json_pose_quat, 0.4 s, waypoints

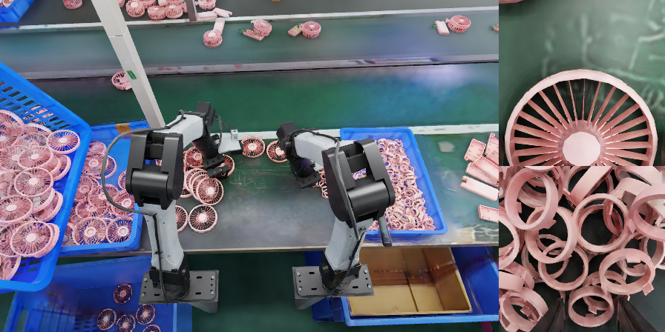R 306 -188 22, 8 -35 -93, -95 -30 3, 33. L 383 103 17, 5 -25 -97, -97 -26 2, 98. Camera -119 3 825, 52 0 -86, -3 -100 -2
{"right": {"position": [0.306, -0.188, 0.022], "rotation": [0.120, 0.794, -0.580, 0.135], "gripper": 0.033}, "left": {"position": [0.383, 0.103, 0.017], "rotation": [0.086, 0.787, -0.604, 0.097], "gripper": 0.098}}

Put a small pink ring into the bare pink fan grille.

{"right": {"position": [0.306, -0.188, 0.023], "gripper": 0.021}, "left": {"gripper": 0.080}}
